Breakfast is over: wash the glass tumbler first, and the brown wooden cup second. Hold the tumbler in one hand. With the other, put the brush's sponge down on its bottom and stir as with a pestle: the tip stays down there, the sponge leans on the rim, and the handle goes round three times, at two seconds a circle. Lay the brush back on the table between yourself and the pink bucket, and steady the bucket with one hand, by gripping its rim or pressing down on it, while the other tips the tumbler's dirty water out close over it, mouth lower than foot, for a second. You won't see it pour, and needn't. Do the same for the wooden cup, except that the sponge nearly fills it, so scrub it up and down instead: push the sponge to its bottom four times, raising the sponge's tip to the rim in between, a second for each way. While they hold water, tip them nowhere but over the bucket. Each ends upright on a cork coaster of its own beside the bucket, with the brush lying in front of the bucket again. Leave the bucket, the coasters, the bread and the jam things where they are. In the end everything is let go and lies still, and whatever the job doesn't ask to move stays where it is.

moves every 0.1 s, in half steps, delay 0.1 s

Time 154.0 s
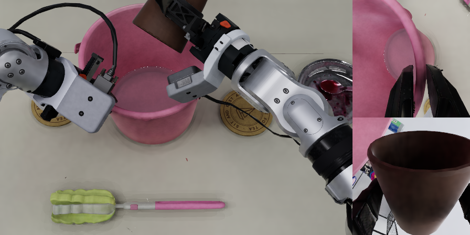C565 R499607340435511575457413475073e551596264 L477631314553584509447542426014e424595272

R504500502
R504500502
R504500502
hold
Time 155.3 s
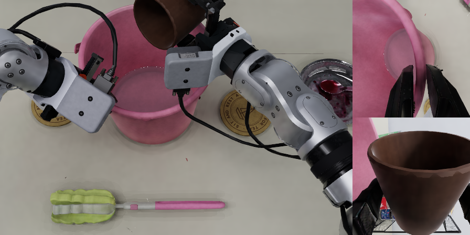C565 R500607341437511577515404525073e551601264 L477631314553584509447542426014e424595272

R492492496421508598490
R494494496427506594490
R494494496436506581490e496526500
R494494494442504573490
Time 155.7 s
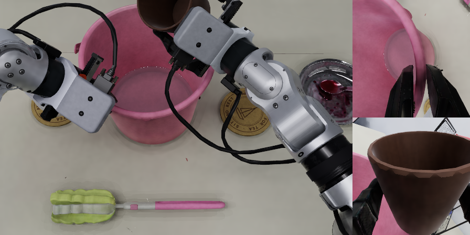C565 R500607341437511577562446558073e552604264 L477631314553584509447542426014e424595272

R524490491464508550490
R555484487484514531490
R563486487495516516490
R561490485499516514490
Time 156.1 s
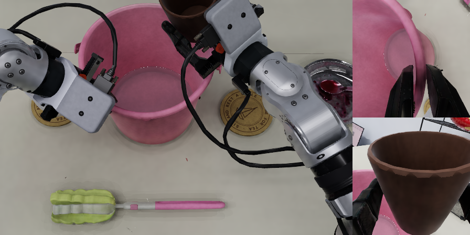C565 R507607340441511580577478560073e554606261 L477631314553584509447542426014e424595272

R565496485499518514490
R575498484499520514490
R569506485501522516490
R565520485501524516490
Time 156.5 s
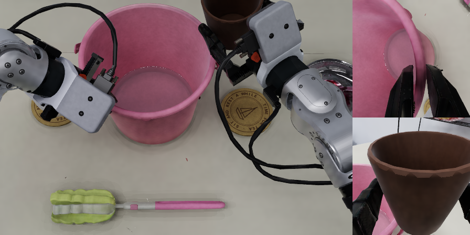C565 R520609338452510587586484549073e559607255 L477631314553584509447542426014e424595272

R559528485501524516490
R547536486503522514490
R535550488503522512490
R525560489503520512490e497548480
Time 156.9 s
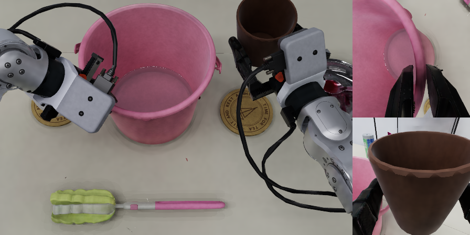C565 R531617336466510593593492535073e562610249 L477631314553584509447542426014e424595272

R511564489502518508490e491554484
R504568492502516506490
R500564494504516504490
R500572492502516504490
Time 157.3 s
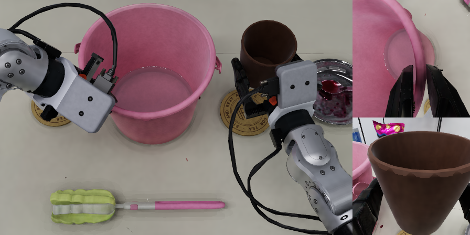C565 R533630334477510597597498524073e560619246 L477631314553584509447542426014e424595272

R499582490500514502490
R498580490500514502490
R500552492500508500490
R498546492500504500490
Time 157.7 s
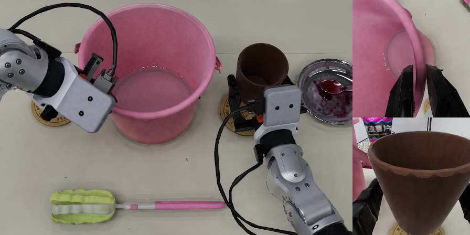C565 R534643334486510599599501514073e556627246 L477631314553584509447542426014e424595272

R498546492
R494552492500502502490
R494544492
R494536492
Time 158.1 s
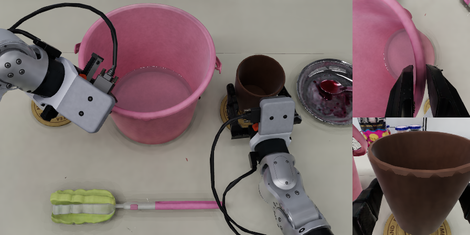C565 R534651333490510599599501510073e553631246 L477631314553584509447542426014e424595272

R494526492
R492522492
R490520493
R490522493
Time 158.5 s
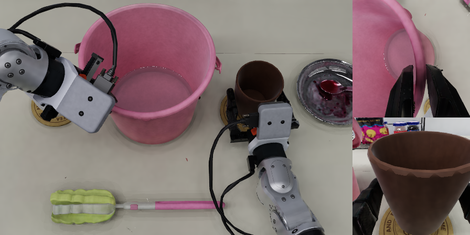C565 R535655333491510599600501509073e550633246 L477631314553584509447542426014e424595272

R490522493
R490522493
R488518493
R488512493
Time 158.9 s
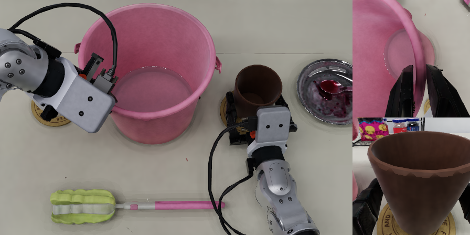C565 R535658333491510599600501509073e549635246 L477631314553584509447542426014e424595272

R488506493
R488504493
R486504493
R488504493
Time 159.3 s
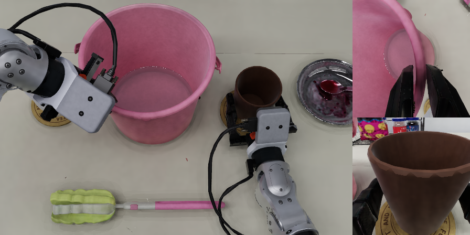C565 R535658333491510599600501509073e548635246 L477631314553584509447542426014e424595272

R490502495
R492502496
R496500498
hold
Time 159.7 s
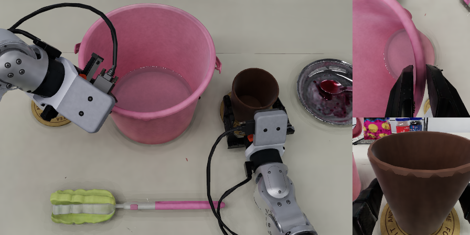C565 R534659333489510599599501511073e548635246 L477631314553584509447542426014e424595272

hold
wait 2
R500500498500502500514 L500500500500500500529
R500500496500502500511 L498498500500500500529
R503498480500502500510 L490480499502500498523
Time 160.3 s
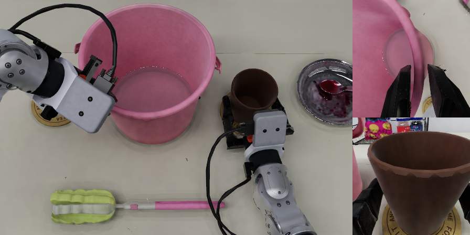C565 R533659332489510599599501511077e549635245 L477632313552585508447540425027e424595272

R506500462 L484454499504502496505
R505488442 L474434495504502496500
R501474434 L474424493504504496500
R499470440 L474432493504502496500
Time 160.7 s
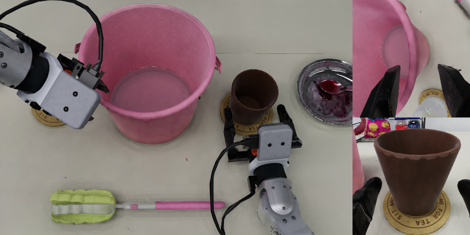C565 R535658325490510599600501510082e553634240 L472627313552585508448539424041e422594270

R496464456 L484448495504504496500
R498460470 L490462497504504496500
R503460476 L496468498504502496500
R503470480 L496470500
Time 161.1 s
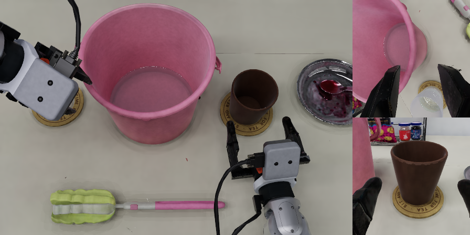C565 R535652317488509599599500512082e559629233 L468620312552585508447539424041e421591269

R505476484 L498474500
R505484490 L500478500e500480494
R508488492 L502482500506502498500e500480494
R508490492 L502490500
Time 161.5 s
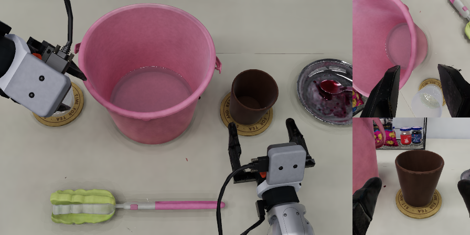C565 R535647314488509599599501512082e561626231 L467617312552585509448540425041e421590268

R508488492
R508488492 L506494500
R508490492 L506492500
R508494496 L504492500
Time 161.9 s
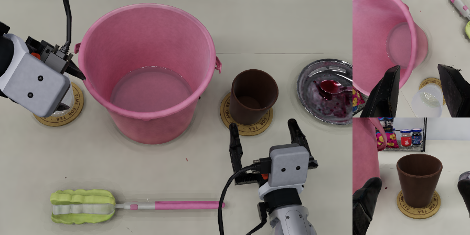C565 R535645313488509599599501512082e562624230 L467617312552585509448540425041e421588268

R506498498 L502494500
R506502500
R508504500
R508504502
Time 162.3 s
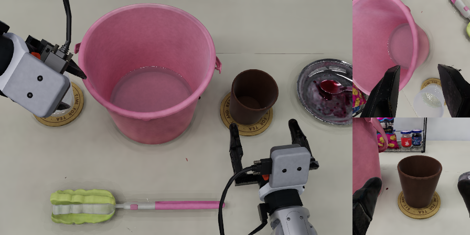C565 R535644312488509599599501512082e563623230 L468616312553584509448541426041e421588268

R508504500
R508504500
R506504500
hold
hold
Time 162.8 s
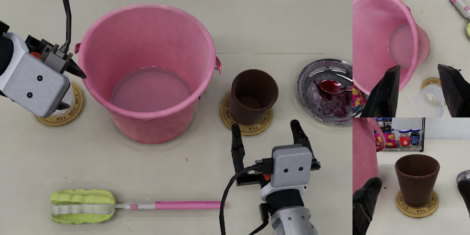C565 R536644312489510599599501511082e563623230 L468616312553584510448541426041e421588268

hold
hold
hold
hold
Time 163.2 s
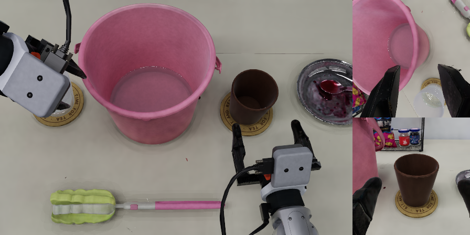C565 R536644312490510599599501510082e563623230 L468616312553584510448541426041e421588268

hold
hold
hold
hold
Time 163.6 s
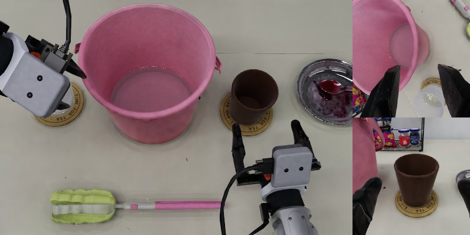C565 R536645312490510599599501510082e563623230 L468616312553584510448541426041e421588268

hold
hold
hold
hold
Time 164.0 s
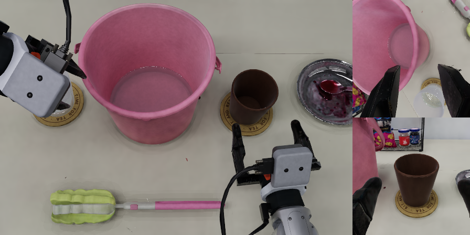C565 R536645312490510599599501510082e563623230 L468616312553584510448541426041e421588268

done
